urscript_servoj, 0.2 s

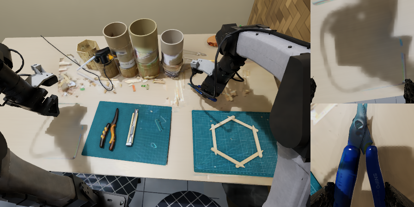R joints 12 126 100 -60 -12 -52, 419 -103 43, 2 21 -98, 90 -43 -8, 53. L joints 39 99 81 -72 -1 48, 240 433 119, -1 1 -100, -16 -99 -1, 93. Camera 44 2 572, 49 14 -86, 15 -99 -8
servoj([0.2126, 2.1905, 1.7407, -1.0513, -0.2083, -0.9083]) # right
rq_move(112) # right
servoj([0.6839, 1.7336, 1.4192, -1.2495, -0.0178, 0.8350]) # left
rq_move(2) # left

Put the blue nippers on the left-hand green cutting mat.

servoj([0.3900, 2.0285, 1.5631, -0.8832, -0.1056, -0.3774]) # right
rq_move(222) # right
servoj([0.6829, 1.7530, 1.4213, -1.2428, -0.0066, 0.8300]) # left
rq_move(0) # left
